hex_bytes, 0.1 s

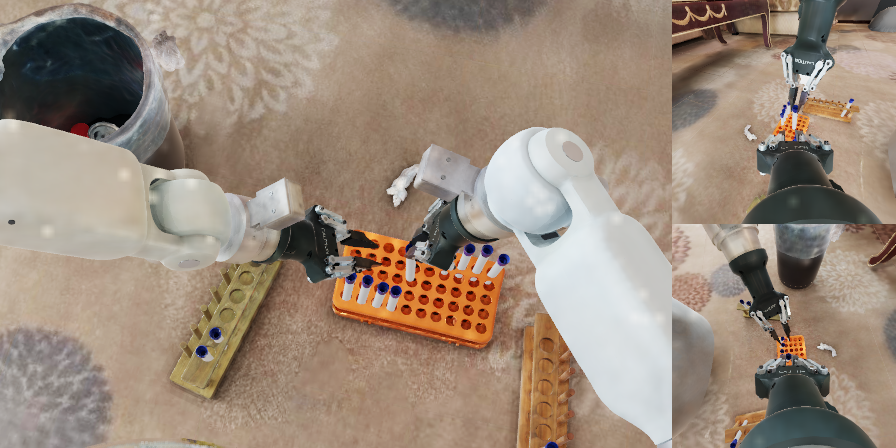R 94 978 367, -32 94 11, 33 0 95, 14. L 48 1009 373, 70 71 12, 16 1 -99, 24. Camera 1212, 0 92 38, 100 0 0

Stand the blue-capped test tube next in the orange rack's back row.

81A81680B800800800FFF8097F780A800800800C02
